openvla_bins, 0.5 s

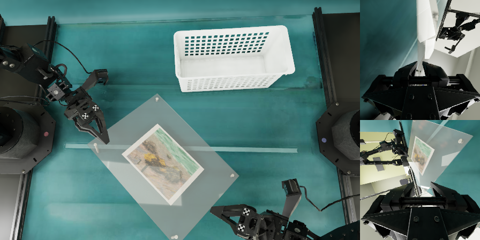R 88 206 551, -84 -21 49, 36 45 81, 47. L -197 45 644, 63 75 19, 44 -16 -88, 11. Camera 692, -1 -27 -96

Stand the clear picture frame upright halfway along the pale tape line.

123 145 140 108 122 156 215 128 128 128 128 128 128 0
